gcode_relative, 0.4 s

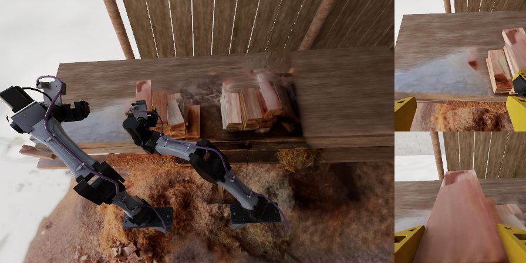R 433 245 203, 98 9 -17, 9 -100 -2, 69. L 339 463 361, 76 0 -65, 0 -100 0, 93. Camera -129 11 959, 50 -1 -87, -4 -100 -1

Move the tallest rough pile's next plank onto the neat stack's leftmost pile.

T1 G91 G1 X-2.7 Y28.0 Z-50.9 A-0.2 B0.3 C0.5 S54.7
